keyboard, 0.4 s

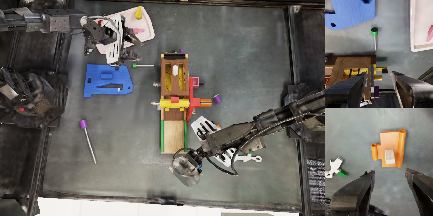R 162 790 106, 19 97 17, -63 -2 78, 41. L -80 757 385, 56 83 4, -2 -4 100, 43. Camera 863, 0 97 25, 100 0 0

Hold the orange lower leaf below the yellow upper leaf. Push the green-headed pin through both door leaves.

L> a27 f22 s4 k1 e1 j5 x1
